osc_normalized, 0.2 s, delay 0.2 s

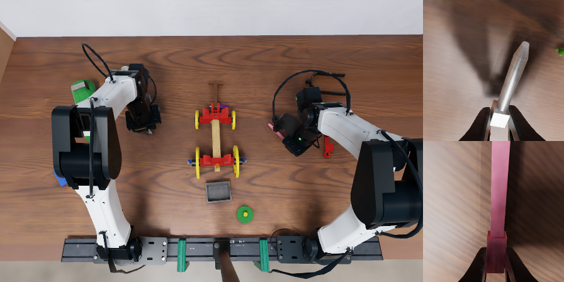R 308 -238 24, 0 -1 -100, 63 -77 0, 11. L 367 236 25, -13 -3 -99, 25 -97 -1, 13. Camera 56 27 794, 34 0 -94, 0 -100 0

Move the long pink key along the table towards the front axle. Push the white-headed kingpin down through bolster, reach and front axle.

[0.002, 0.000, -0.010, 0.000, -0.004, 0.004, 1.00, -0.006, 0.000, -0.039, -0.001, 0.005, 0.008, 1.00]
